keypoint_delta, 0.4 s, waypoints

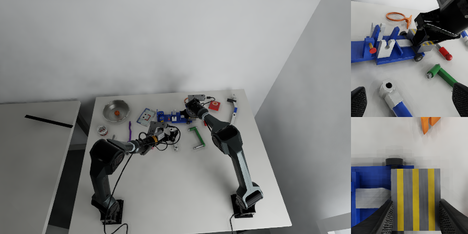R 94 985 685, 1 94 35, 100 -2 3, 48. L -41 943 555, 54 47 70, 84 -38 -39, 94. Camera 1029, 0 82 57, 100 1 0

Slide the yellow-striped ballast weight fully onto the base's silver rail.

R484503499543499501455501499 L500500500
